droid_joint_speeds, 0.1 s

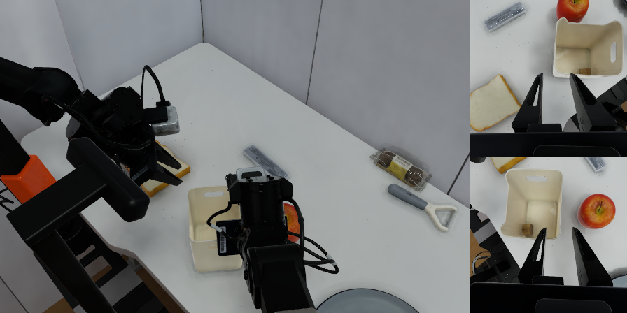R joints 53 89 -63 18 3 0, 211 -35 156, 40 61 -69, 82 -57 -4, 33. L joints -57 74 -59 31 15 -16, 190 122 168, 55 -41 -73, -57 -82 3, 34. Camera -99 -341 813, 46 49 -75, 73 -68 0

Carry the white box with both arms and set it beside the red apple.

[-0.01, -0.10, -0.12, 0.26, 0.01, -0.01, 0.63, -0.09, -0.07, -0.20, 0.28, 0.11, -0.02, 0.63]
